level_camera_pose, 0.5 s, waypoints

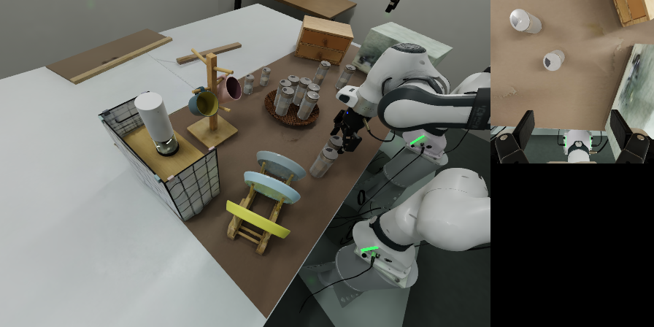R 694 248 1088, 0 100 -3, 64 3 77, 88. L 399 512 482, -1 100 0, -1 0 100, 87. Camera 619, 9 81 58, 99 -11 0
R673562522500600497564503577088 L600628371499600500499500600087

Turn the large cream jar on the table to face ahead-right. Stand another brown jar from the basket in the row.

R666589517500600498553501585088 L597610388500600500528500596088
